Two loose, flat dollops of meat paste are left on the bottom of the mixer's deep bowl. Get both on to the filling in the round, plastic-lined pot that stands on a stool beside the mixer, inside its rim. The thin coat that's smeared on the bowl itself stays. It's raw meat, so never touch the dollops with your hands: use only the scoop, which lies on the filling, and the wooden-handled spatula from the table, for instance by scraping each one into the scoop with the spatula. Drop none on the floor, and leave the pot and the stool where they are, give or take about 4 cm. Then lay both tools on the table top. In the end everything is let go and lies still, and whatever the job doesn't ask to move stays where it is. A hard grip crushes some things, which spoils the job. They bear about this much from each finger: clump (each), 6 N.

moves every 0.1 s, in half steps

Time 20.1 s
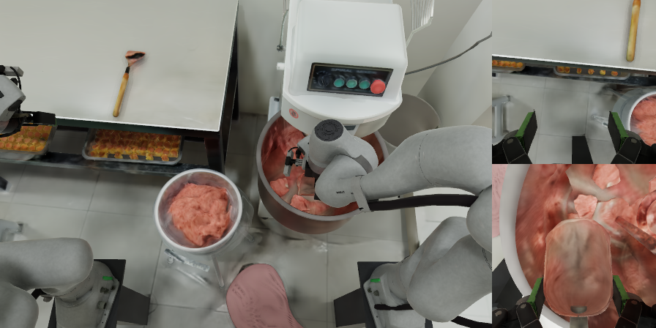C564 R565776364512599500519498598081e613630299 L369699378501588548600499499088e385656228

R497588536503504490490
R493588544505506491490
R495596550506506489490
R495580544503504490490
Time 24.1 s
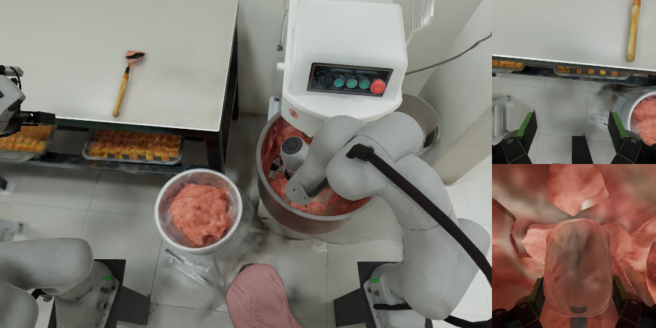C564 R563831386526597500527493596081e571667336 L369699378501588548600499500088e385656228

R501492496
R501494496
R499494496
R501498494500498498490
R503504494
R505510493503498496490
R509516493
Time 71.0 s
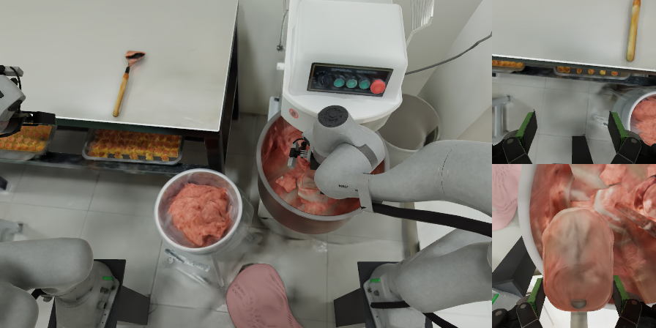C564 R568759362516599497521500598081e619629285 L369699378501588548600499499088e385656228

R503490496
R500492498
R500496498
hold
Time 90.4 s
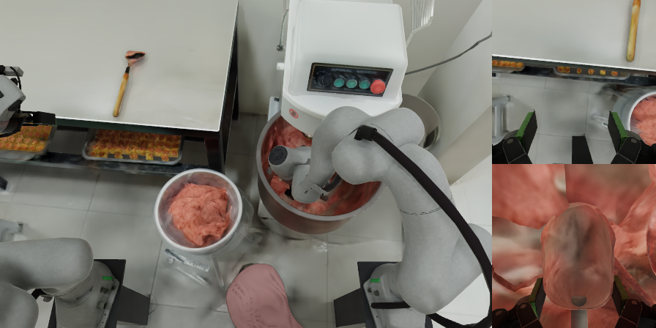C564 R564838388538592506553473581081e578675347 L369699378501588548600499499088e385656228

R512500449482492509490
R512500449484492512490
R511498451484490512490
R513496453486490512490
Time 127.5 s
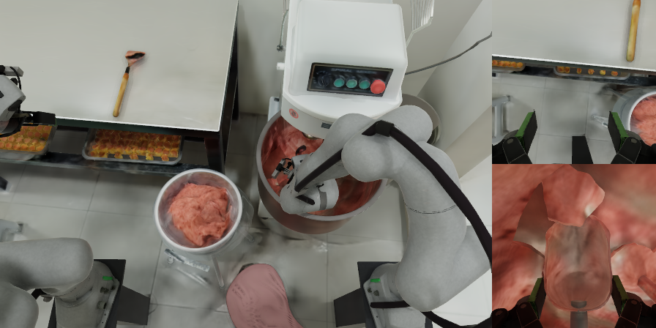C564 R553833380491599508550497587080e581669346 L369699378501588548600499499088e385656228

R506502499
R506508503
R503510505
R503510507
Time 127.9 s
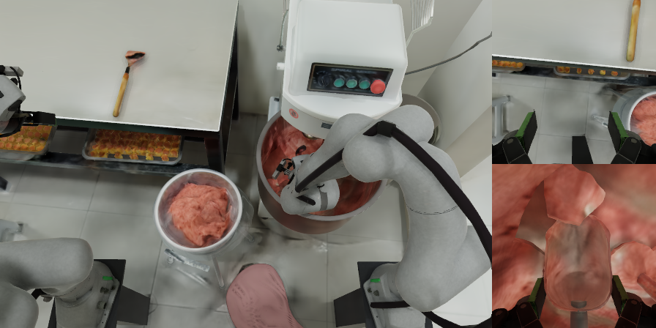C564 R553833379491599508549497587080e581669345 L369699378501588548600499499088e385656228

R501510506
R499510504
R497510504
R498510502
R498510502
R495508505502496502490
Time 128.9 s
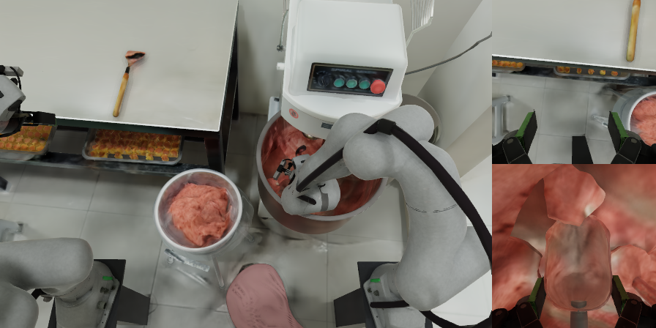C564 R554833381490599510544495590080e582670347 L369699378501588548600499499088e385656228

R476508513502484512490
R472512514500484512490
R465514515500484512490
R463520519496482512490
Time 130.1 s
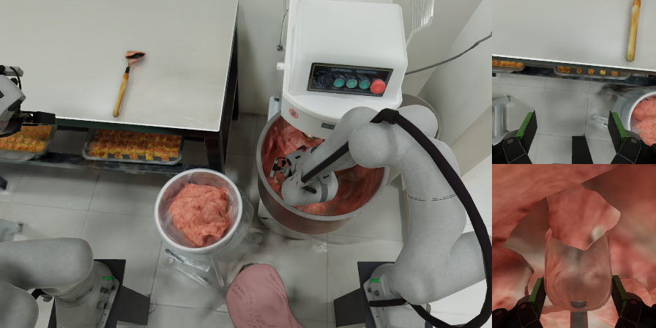C564 R548840386481598504528501596080e589678355 L369699378501588548600499499088e385656228

R467492493498498516490
R469490493499502518490
R469488493501506520490
R469488491503508523490
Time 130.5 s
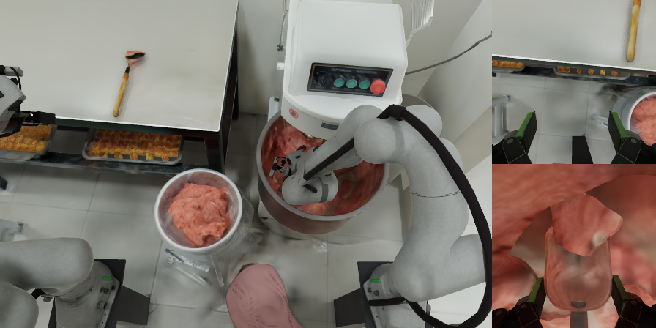C564 R545840386476597504530503595080e593680358 L369699378501588548600499499088e385656228

R475488490501506518490
R479488489502502514490
R481486489500498510490
R481486491501498508490
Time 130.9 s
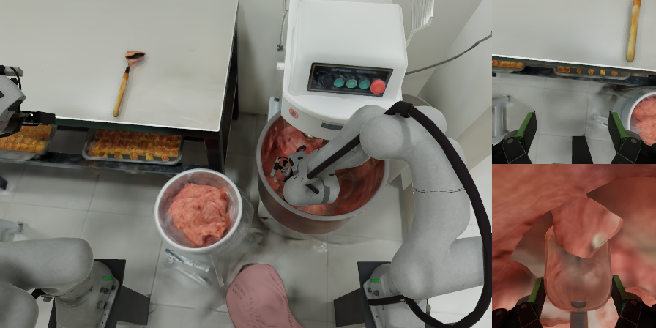C564 R545840386473596506533504594080e597682360 L369699378501588548600499499088e385656228

R481484489501498508490
R481486489501498508490
R483486489499498506490
R489492490
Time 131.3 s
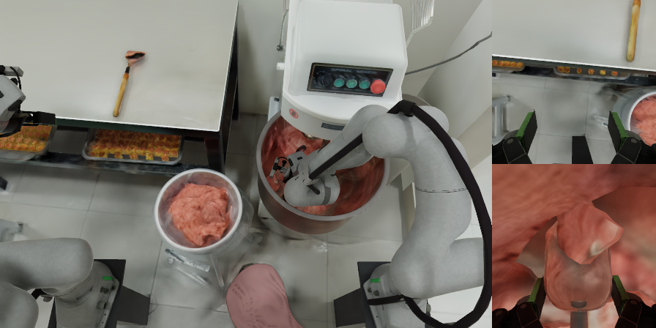C564 R543839385470595506531504595080e599682360 L369699378501588548600499499088e385656228

R497496493
R501498496
hold
hold
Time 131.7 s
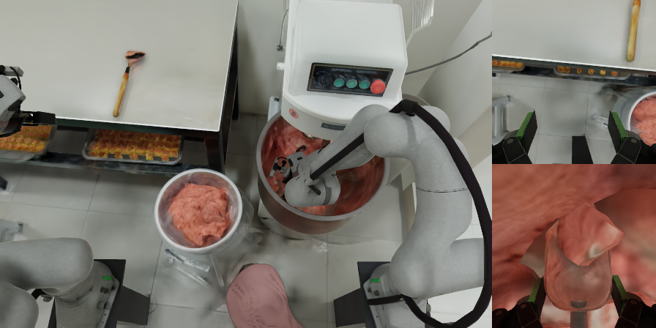C564 R542839385469595505531505595080e600682360 L369699378501588548600499499088e385656228

hold
hold
hold
R501496496498506502490
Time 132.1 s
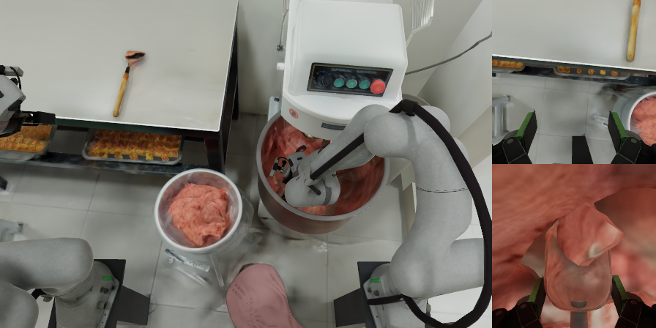C564 R542839385469595505532505595080e600681360 L369699378501588548600499499088e385656228

R499492494495512505490
R496484489493520509490
R496478487490526513490
R503470490499522510490
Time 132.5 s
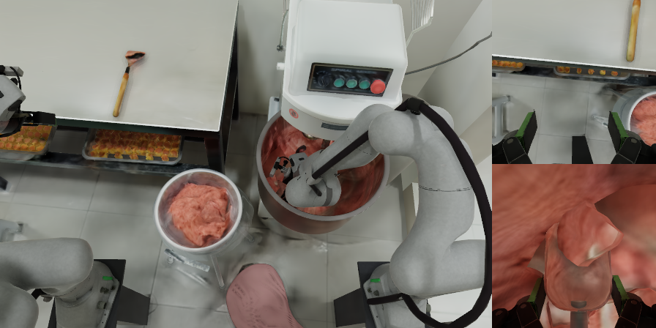C564 R541837383466594505539510591080e603681361 L369699378501588548600499499088e385656228

R511466496505514507490
R519462497510508501490
R525456494510502498490
R532440489509496495490
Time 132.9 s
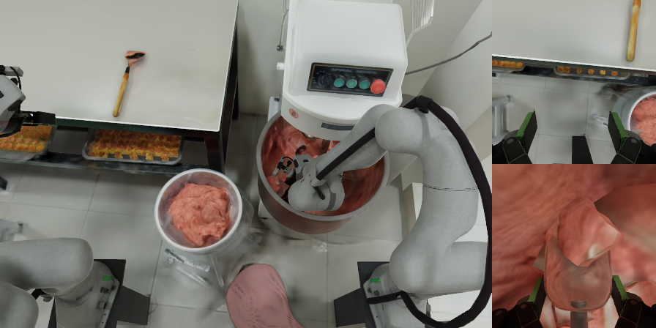C564 R542833381464593509543508590080e606680361 L369699378501588548600499499088e385656228

R539424486507492495490
R545408482505488493490
R552400479503484492490
R550410479501484492490
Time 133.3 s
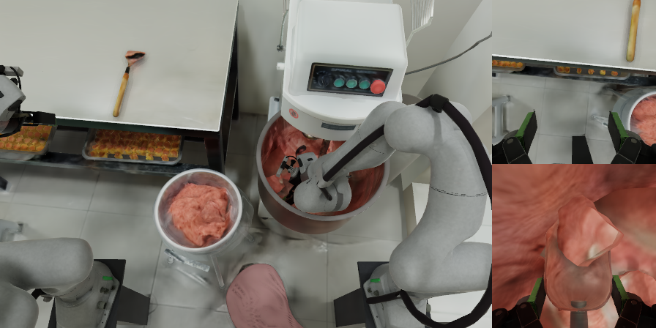C564 R545824379465593510539505592080e608671357 L369699378501588548600499499088e385656228

R546422479501486492490
R536446487501490494490
R526466492501492496490
R516480498499494496490
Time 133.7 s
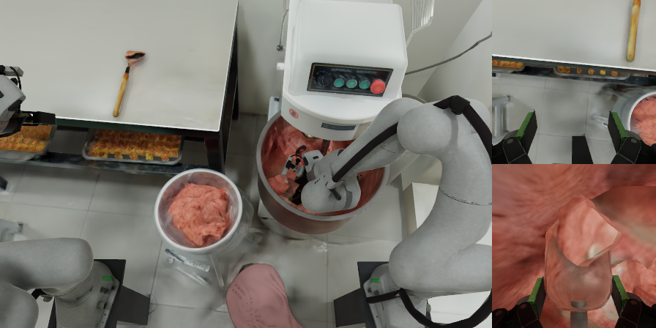C564 R549817376466594509536504593080e610662352 L369699378501588548600499499088e385656228

R512488502
R509488507
R509488509
R509488509
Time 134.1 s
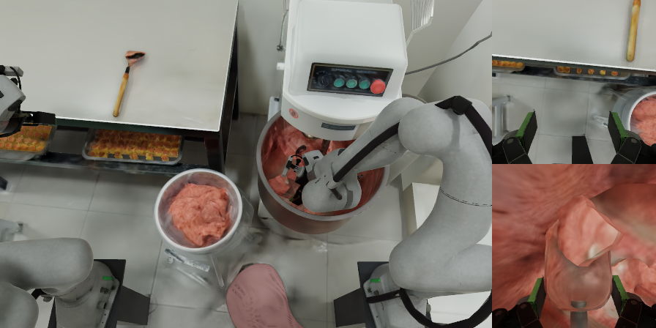C564 R550817376467594508535505593080e610661351 L369699378501588548600499499088e385656228

R507490509
R505494505
hold
hold
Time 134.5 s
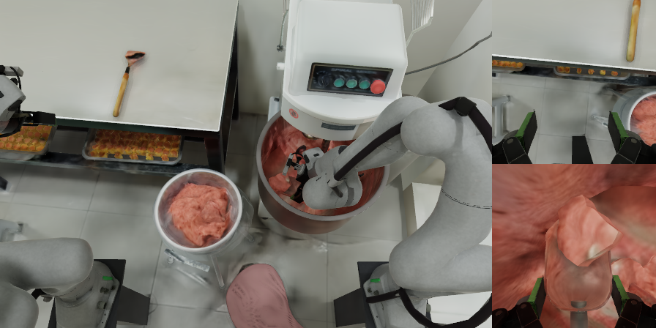C564 R550815377467594508534504594080e611660350 L369699378501588548600499499088e385656228

R501504496
R500504498
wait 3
R507490493502498502490
R515480484501496504490
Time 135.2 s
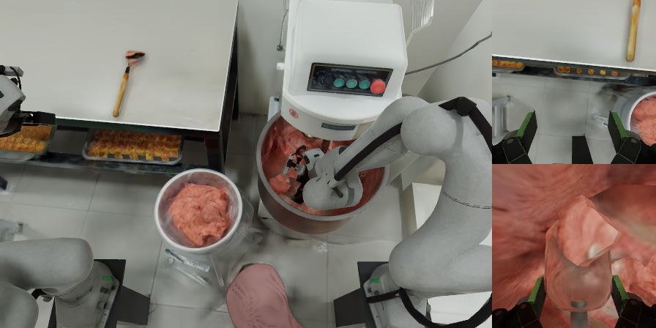C564 R551815376467594507533504594080e612659350 L369699378501588548600499499088e385656228

R532450464503490509490
R546422448504484511490
R551388445506482511490
R552368447507482509490
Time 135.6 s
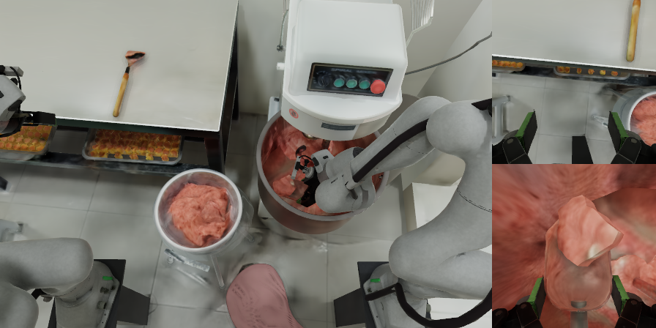C564 R554806370461592506527506596080e624654345 L369699378501588548600499499088e385656228

R542352460506486503490
R532344472502492498490
R521344483503498494490e579406308
R512344490503500492490e583430308
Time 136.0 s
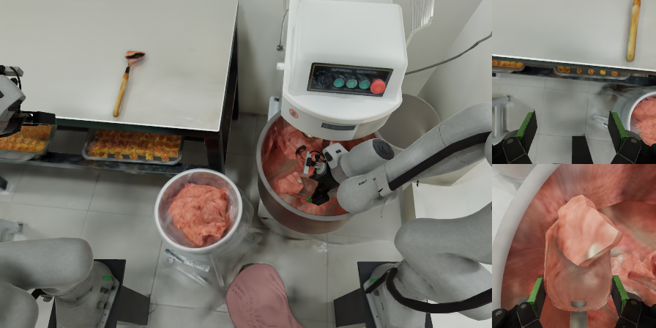C564 R558787365458591503520506598080e638641326 L369699378501588548600499499088e385656228

R477356492505498497490e569454349
R444362498506496501490e562474386
R414380505507496507490e538488435
R389400512508494513490
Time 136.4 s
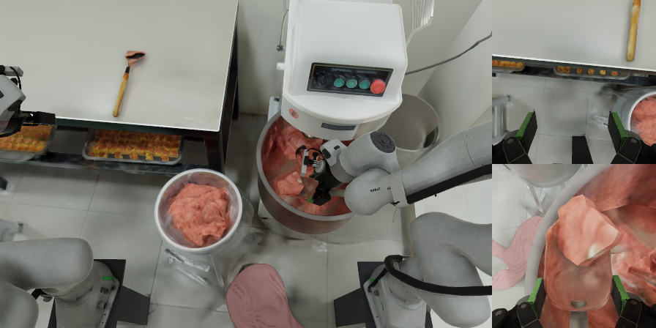C564 R555774360462593501516506599080e642635311 L369699378501588548600499499088e385656228

R374418516507494519490
R395434523505498519490
R387434526503500521490
R381436527503500523490
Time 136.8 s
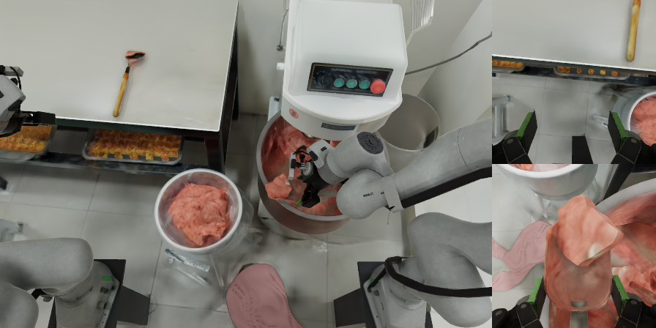C564 R544771357461592500509504599080e639635312 L369699378501588548600499499088e385656228

R369434527502500525490
R386438530503502523490
R383444527503502521490
R379450524503504519490
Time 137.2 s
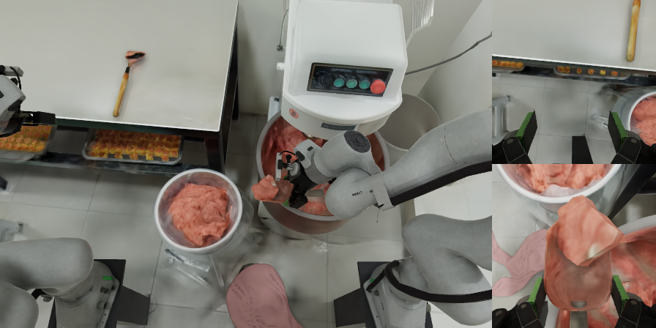C564 R533769355458591497505505600080e635636317 L369699378501588548600499499088e385656228

R369454521503504519490
R362462518504504517490
R360472517504506513490
R362478520505508509490
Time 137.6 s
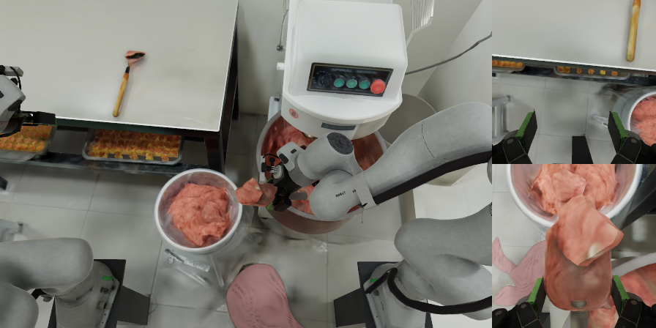C564 R519768352454589494502507600080e626637322 L369699378501588548600499499088e385656228

R363482522505508507490
R362482520507510507490
R364482518507510507490
R364484514507510505490
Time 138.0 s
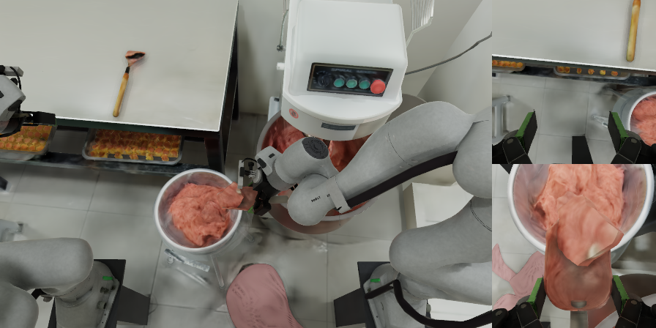C564 R505771349455589495501506600080e612639325 L369699378501588548600499499088e385656228

R367484512505508505490
R367486510505508505490
R369486509504508503490
R370492505500508498490
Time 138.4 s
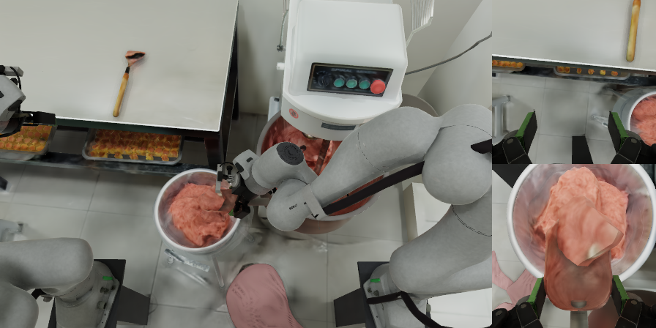C564 R490772348456590497501504600080e599641324 L369699378501588548600499499088e385656228

R400492505498508498490
R418494508498506488490
R435500515499506480490
R444502520500506472490
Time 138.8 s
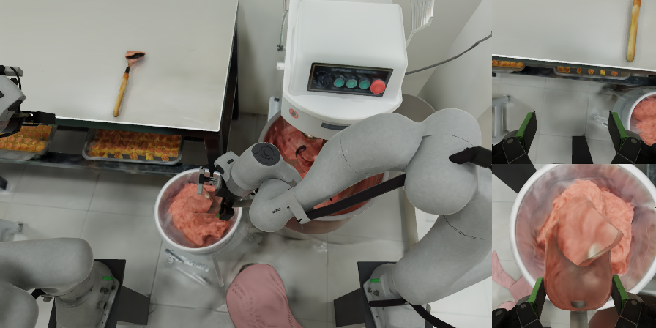C564 R482772347463593497501504600080e591642321 L369699378501588548600499499088e385656228

R444500520500506470490
R445498518501506468490
R445502518501506468490
R446504520501506466490
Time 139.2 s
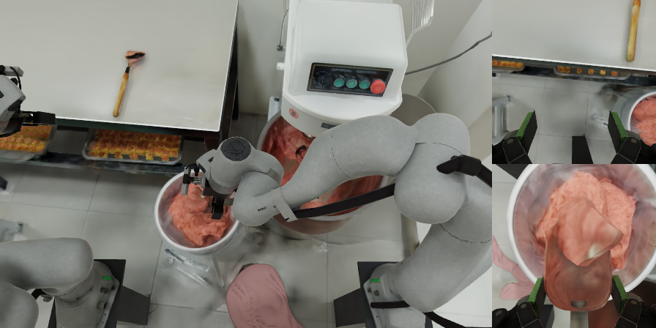C564 R479769346481598497502504600080e586643319 L369699378501588548600499499088e385656228

R446510520501506466490
R448512521501506466490
R450512523501506466490
R458512522503506466490
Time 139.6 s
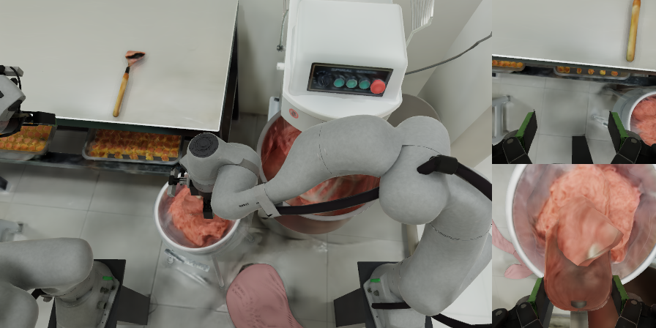C564 R477767346499600496502504600080e580647320 L369699378501588548600499499088e385656228

R464510523503506466490
R477512521504506470490
R487514520504506474490
R499516520507506481490
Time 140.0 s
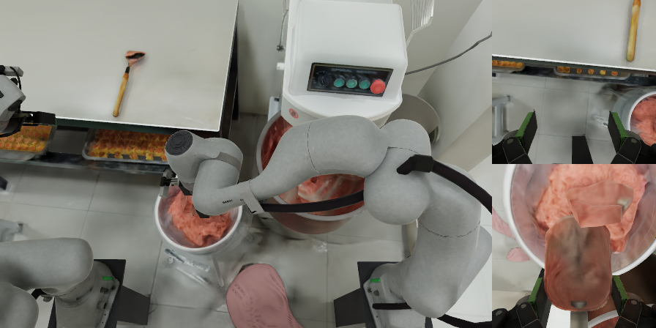C564 R477765346513599495503505600080e575651321 L369699378501588548600499499088e385656228

R511518520506506487490e478518499
R519518519507506491490
R524514516507506495490
R527504512505506505490
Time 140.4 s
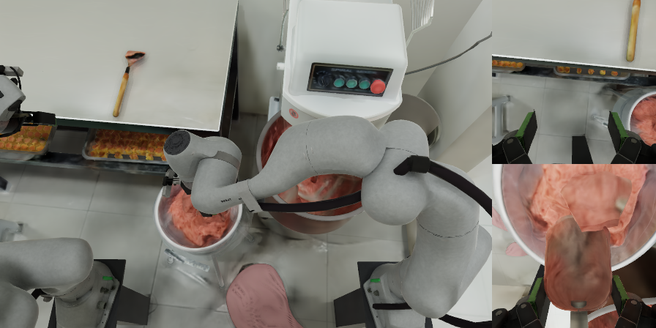C564 R480766347517598495504504600080e575651320 L369699378501588548600499499088e385656228

R527492508506506513490
R525480506506506525490
R528470504503504533490
R528466502502502539490
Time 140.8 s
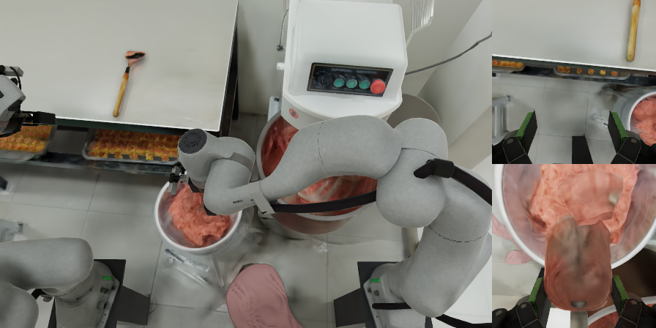C564 R482764347507600497505503600080e581646317 L369699378501588548600499499088e385656228

R528464502502502539490
R528464502502502539490
R524466502502502539490
R520472501503502533490
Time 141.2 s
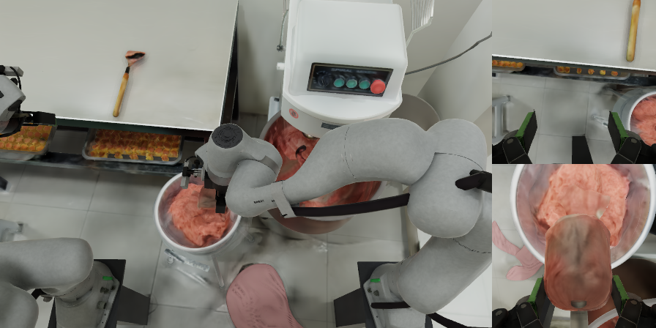C564 R485759347488599496504504600080e590638311 L369699378501588548600499499088e385656228

R516478502504502525490
R508484503504502517490
R498490502502502510490
R491492505501502508490
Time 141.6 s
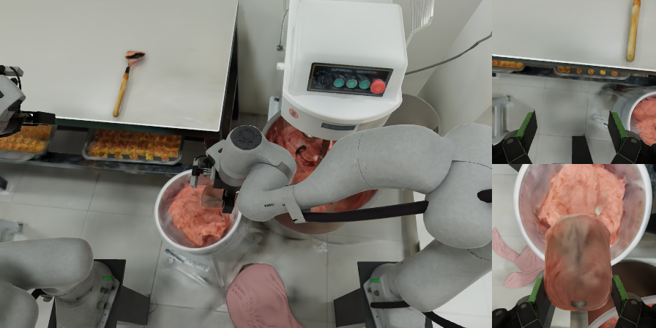C564 R489757347483598498504503600080e594635307 L369699378501588548600499499088e385656228

R487494506499502506490
R485494506499502506490
R485494506499502506490
R487494506499502506490
